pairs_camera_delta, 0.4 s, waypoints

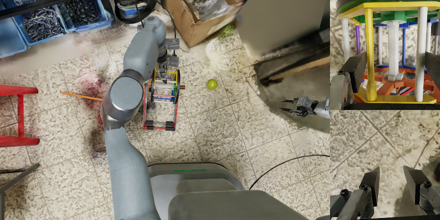R 590 -23 930, -48 -10 87, 33 -94 7, 33. L 5 -169 950, 16 43 89, -3 90 -43, 68. Camera 1105, 9 -5 -100

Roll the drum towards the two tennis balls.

R: position x=+0 y=+0 z=+0 rotation rx=+0.0 ry=+0.0 rz=+0.0 grip=+1 | L: position x=-1 y=-1 z=-3 rotation rx=+0.1 ry=+0.1 rz=+0.1 grip=-41
